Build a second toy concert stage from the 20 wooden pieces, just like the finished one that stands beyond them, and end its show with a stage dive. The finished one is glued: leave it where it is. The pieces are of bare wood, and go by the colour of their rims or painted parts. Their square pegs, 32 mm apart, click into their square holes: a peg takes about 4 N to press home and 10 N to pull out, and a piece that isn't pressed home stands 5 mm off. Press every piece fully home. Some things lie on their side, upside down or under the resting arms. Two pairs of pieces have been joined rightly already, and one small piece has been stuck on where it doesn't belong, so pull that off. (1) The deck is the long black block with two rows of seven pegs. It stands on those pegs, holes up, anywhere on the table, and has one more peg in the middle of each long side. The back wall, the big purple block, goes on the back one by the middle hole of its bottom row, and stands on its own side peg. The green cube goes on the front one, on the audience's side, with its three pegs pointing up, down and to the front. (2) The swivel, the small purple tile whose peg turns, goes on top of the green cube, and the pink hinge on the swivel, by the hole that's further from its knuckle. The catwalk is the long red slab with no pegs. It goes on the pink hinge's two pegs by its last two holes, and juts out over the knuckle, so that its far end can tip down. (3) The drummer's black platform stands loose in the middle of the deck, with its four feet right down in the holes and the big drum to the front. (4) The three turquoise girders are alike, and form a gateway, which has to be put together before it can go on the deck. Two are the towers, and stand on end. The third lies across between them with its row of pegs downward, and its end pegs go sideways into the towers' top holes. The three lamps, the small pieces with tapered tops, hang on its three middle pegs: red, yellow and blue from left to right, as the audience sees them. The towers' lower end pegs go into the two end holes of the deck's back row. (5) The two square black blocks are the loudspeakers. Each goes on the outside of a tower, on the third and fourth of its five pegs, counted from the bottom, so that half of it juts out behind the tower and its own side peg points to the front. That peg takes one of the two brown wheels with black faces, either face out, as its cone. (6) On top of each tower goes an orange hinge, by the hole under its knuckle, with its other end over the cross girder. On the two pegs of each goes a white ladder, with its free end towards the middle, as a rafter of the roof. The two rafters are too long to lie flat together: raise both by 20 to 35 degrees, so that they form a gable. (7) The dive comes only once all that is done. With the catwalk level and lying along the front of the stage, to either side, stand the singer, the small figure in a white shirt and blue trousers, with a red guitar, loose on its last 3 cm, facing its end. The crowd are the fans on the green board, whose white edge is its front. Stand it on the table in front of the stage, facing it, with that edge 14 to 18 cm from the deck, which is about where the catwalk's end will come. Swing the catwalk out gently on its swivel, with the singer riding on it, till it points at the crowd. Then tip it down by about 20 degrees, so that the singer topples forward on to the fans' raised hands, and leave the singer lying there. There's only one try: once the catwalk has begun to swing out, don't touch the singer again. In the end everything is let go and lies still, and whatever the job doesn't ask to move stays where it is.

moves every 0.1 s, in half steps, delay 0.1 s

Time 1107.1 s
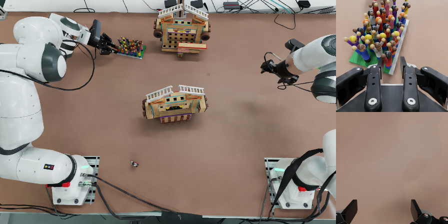C571 R613713369495596526586518451088e711634280 L419753435573568503506498400032e385635338

L506520514
L502516514504500504500
L500514514
L500516514
L500516512
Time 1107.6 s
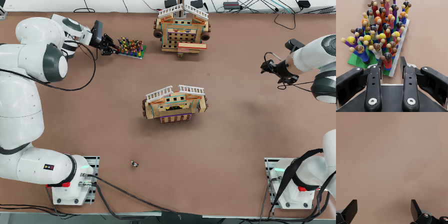C571 R613713369495596526586518451088e711634280 L420754435573568503506499400032e385636338

L502516510
L502512506
L502506504
hold
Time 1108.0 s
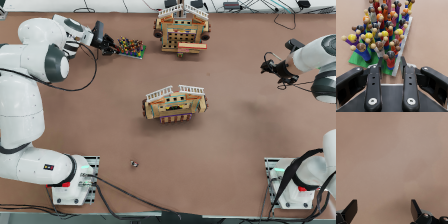C571 R613713369495596526586518451088e711634280 L420756436572569504506500400032e386637339

hold
L496498500
L496498498
L498498498
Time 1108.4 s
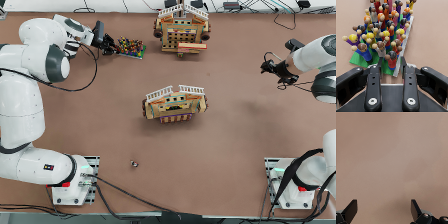C571 R613713369495596526586518451088e711634280 L420756437572569504506500400032e386638339

hold
hold
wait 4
L500498498498500500468
L500498496498500500468
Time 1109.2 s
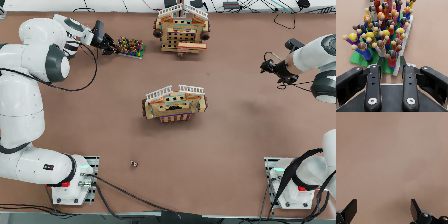C571 R613713369495596526586518451088e711634280 L420756437572569504506500400031e386638339

L500498496498500500470
L500498496498500500485
L500498496498500500486
L500498496498500500486
L500498498498500500486
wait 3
